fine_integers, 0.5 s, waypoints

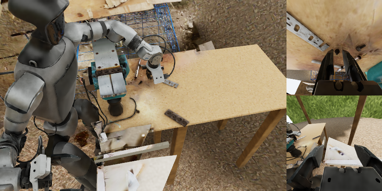R 168 -285 226, 90 36 -25, 36 -93 -5, 80. L 277 299 18, -10 14 -98, -87 -49 2, 21. Camera 394 -490 849, -12 62 -77, 98 18 -1
16760,-28478,22615,-22664,-3725,-17365,7980,27700,29892,1846,-26358,15509,2413,2115

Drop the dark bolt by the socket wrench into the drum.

16754,-28466,22629,-22660,-3739,-17365,7980,27578,30504,1857,-26039,14983,3530,2142
